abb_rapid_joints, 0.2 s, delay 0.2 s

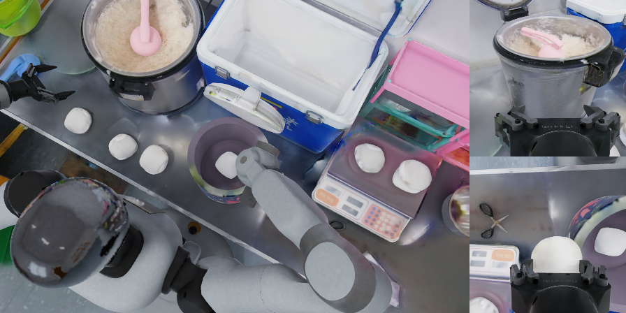R joints -97 -55 58 132 -1 18 -50, 336 -225 218, 17 -11 -98, 1 99 -11, 74. L joints 143 -52 -113 -122 -53 35 51, 302 460 288, 75 -31 -58, -38 -92 1, 102. Camera 76 -245 1397, 23 12 -97, 48 -88 0
T_ROB_R: MoveAbsJ [-97.0,-54.7,57.9,131.9,-0.6,17.7,-50.0], vmax, fine, tool0;
T_ROB_R: g_MoveTo 73.7;
T_ROB_L: MoveAbsJ [142.6,-52.5,-113.5,-121.7,-53.4,34.7,51.4], vmax, fine, tool0;
T_ROB_L: g_MoveTo 101.8;

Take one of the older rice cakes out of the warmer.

T_ROB_R: MoveAbsJ [-91.1,-48.3,49.7,137.3,-2.0,14.3,-51.7], vmax, fine, tool0;
T_ROB_R: g_MoveTo 67.8;
